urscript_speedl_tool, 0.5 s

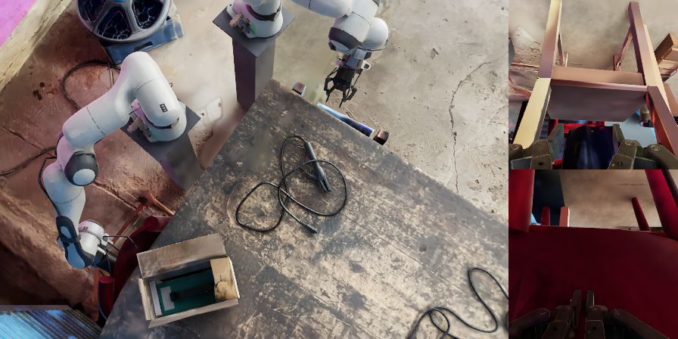R -470 2293 107, 72 55 -42, 52 -4 85, 11. L 344 2302 849, -31 62 -72, 92 0 -39, 57. Camera 2015, 0 97 23, 100 0 0

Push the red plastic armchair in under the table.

speedl(in_tool([-0.002, -0.001, -0.001, 0.00, 0.00, 0.00]), a=5) # right
rq_move(225) # right
speedl(in_tool([0.000, 0.000, 0.000, 0.00, 0.00, 0.00]), a=5) # left
rq_move(90) # left
